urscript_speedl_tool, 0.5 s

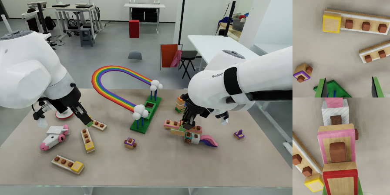R 164 500 451, -26 97 5, -23 -2 -97, 32. L -218 438 421, 19 97 17, -66 0 75, 53. Camera 584, 1 61 79, 100 -2 0

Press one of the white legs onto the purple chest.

speedl(in_tool([0.014, -0.001, 0.039, 0.00, 0.00, 0.00]), a=5) # right
rq_move(252) # right
speedl(in_tool([0.000, 0.000, 0.000, 0.00, 0.00, 0.00]), a=5) # left
rq_move(91) # left
